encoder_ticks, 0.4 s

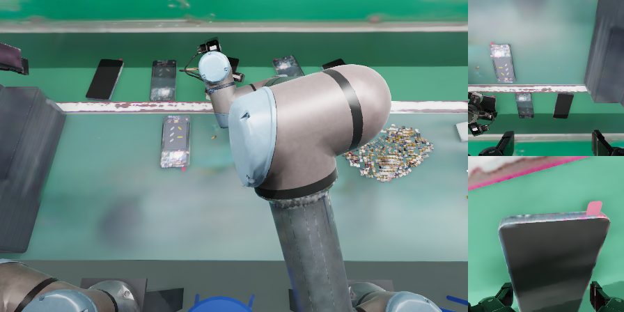R joints 111 -40 88 -175 -104 32, 741 47 14, 62 -3 -78, 22 97 14, 88. L joints 71 -127 111 -102 -80 -15, 371 369 453, 50 1 -87, 0 100 1, 87. Camera 73 0 780, 42 1 -91, 1 -100 -1
3306,1598,3054,60,864,2415,88,2860,600,3313,890,1134,1874,87

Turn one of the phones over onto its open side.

3317,1609,3033,85,837,2411,88,2860,600,3313,890,1134,1874,87
